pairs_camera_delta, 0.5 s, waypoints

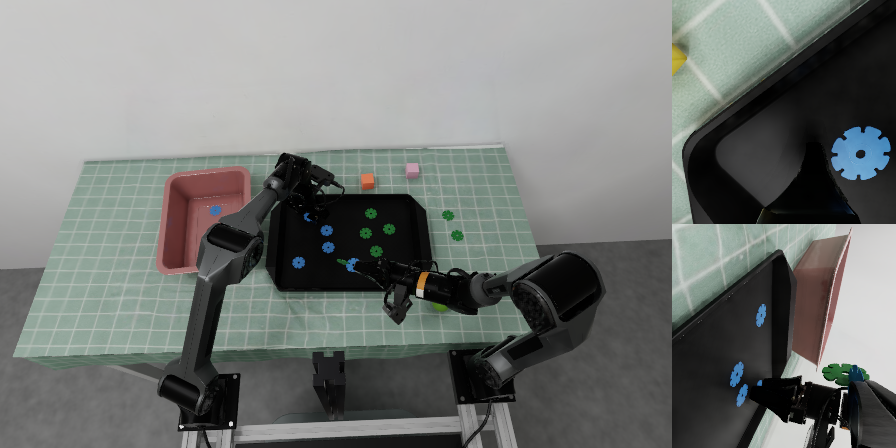R 56 97 854, -87 -18 46, -35 -44 -83, 1. L -74 -26 1068, 8 45 89, 81 49 -32, 47. Camera 932, -1 -49 -87

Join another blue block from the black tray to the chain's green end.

R: position x=+0 y=+0 z=+1 rotation rx=+0.1 ry=+0.1 rz=+0.0 grip=-1 | L: position x=-3 y=+3 z=+6 rotation rx=-0.5 ry=+0.0 rz=+0.3 grip=-22
